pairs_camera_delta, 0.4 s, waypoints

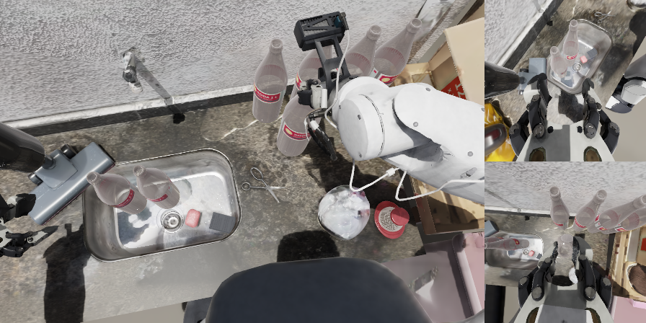R 130 -143 612, -19 -40 90, 96 -26 8, 26. L -399 108 658, 55 -32 77, 69 69 -21, 63. Camera 1053, 0 -30 -95

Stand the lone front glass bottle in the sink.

R: position x=-109 y=+17 z=+1 rotation rx=+1.4 ry=-4.2 rz=-19.2 grip=-26 | L: grip=+1
